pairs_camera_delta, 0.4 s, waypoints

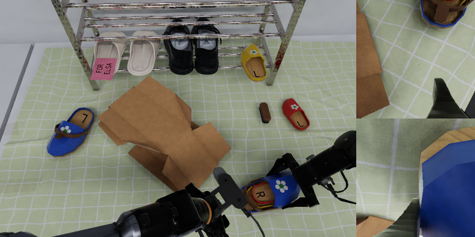R 278 198 745, -57 59 58, 26 80 -55, 87. L 89 223 638, 38 30 88, 50 73 -47, 35. Camera 777, 0 -54 -84

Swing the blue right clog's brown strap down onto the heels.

R: position x=+51 y=-6 z=-9 rotation rx=+0.3 ry=+5.3 rz=+10.1 grip=-41 | L: position x=+3 y=-3 z=-8 rotation rx=+0.2 ry=+1.2 rz=+0.3 grip=+1
